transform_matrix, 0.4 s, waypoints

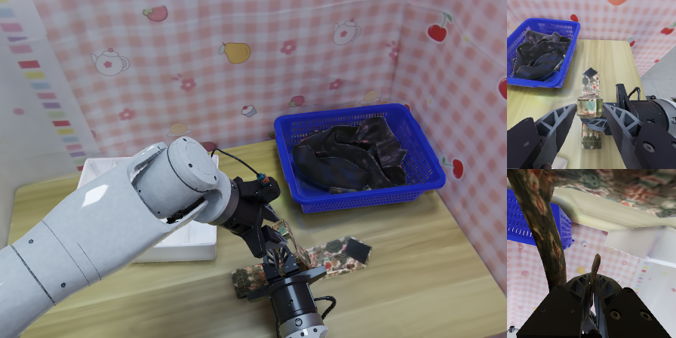R 448 -90 118, 100 0 0, 0 97 -23, 4. L 434 -94 181, -1 -62 -79, -100 1 1, 40. Camera 96 47 800, 61 -17 -78, -27 -96 0
right matrix: 0.002 0.004 1.000 0.448 -0.226 0.974 -0.004 -0.090 -0.974 -0.226 0.003 0.118; gripper: 0.004
left matrix: -0.004 -1.000 -0.010 0.434 -0.787 0.009 -0.617 -0.094 0.617 0.006 -0.787 0.181; gripper: 0.040

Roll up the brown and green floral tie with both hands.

right matrix: -0.002 0.001 1.000 0.448 -0.227 0.974 -0.002 -0.089 -0.974 -0.227 -0.002 0.115; gripper: 0.000
left matrix: -0.004 -1.000 -0.009 0.434 -0.786 0.009 -0.618 -0.094 0.619 0.005 -0.786 0.183; gripper: 0.056
